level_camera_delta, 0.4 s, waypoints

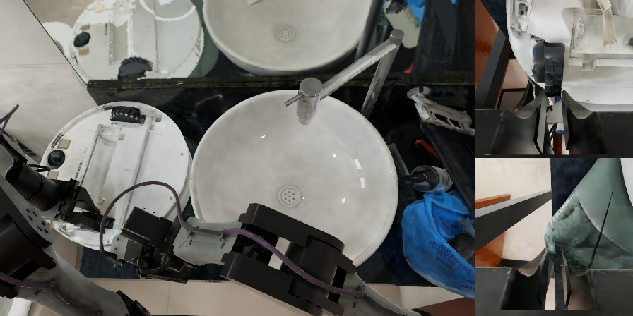R -201 900 135, -43 90 -13, 5 17 98, 16. L -359 798 237, 20 98 -9, 22 4 98, 19. Camera 930, -7 91 41, 100 7 0

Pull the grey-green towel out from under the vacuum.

R496498501500500500484 L504473509489499501481
